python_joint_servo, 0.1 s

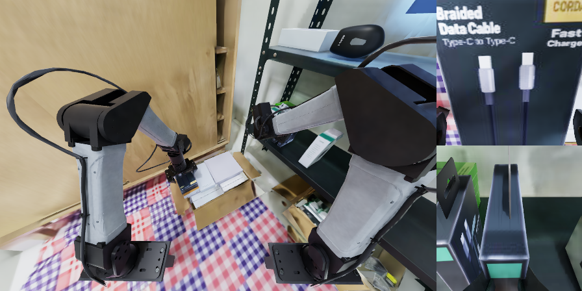R joints 13 109 60 1 67 45, 431 -306 518, 47 -83 -29, -87 -49 2, 14. L joints -11 127 61 -25 0 -43, 321 186 290, -2 0 -100, 52 -85 -1, 98. Camera -6 0 863, 69 1 -72, 1 -100 0
right.servo_j([0.233, 1.910, 1.046, 0.022, 1.166, 0.786])
right.gripper.move(0.014)
left.servo_j([-0.193, 2.219, 1.058, -0.432, 0.006, -0.742])
left.gripper.move(0.098)

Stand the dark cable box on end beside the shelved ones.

right.servo_j([0.229, 1.911, 1.043, 0.029, 1.161, 0.781])
right.gripper.move(0.000)
